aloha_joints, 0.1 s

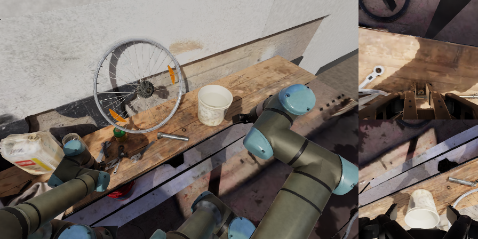R joints 46 -128 110 -95 -71 -40, 370 -357 420, 48 -1 -88, -1 100 -2, 87. L joints 77 -97 147 -141 -90 -50, 323 370 18, 0 0 -100, -61 79 0, 23. Camera -71 -55 980, 63 -3 -77, -4 -100 1
[1.352, -1.687, 2.559, -2.454, -1.577, -0.869, 0.26, 0.801, -2.232, 1.924, -1.659, -1.245, -0.706, 1.00]

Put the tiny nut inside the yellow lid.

[1.355, -1.675, 2.562, -2.468, -1.577, -0.866, 0.26, 0.801, -2.232, 1.924, -1.659, -1.245, -0.706, 1.00]
